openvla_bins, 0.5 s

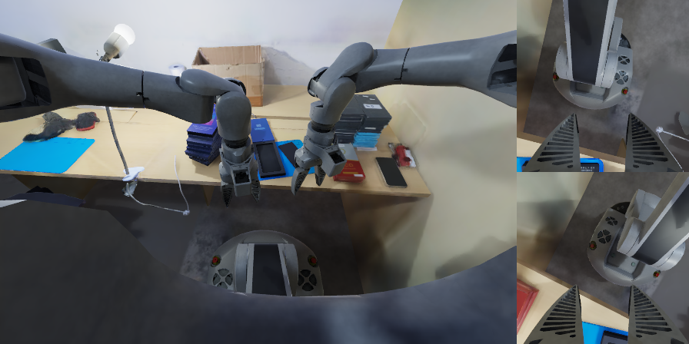R 162 49 698, 1 68 73, -91 30 -27, 86. L -52 91 659, 0 68 73, -98 15 -13, 86. Base. Head 0 47. Camera 624, 0 -68 -73

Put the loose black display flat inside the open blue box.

128 128 128 128 128 128 183 128 128 128 128 128 128 181 147 128 128 128 128
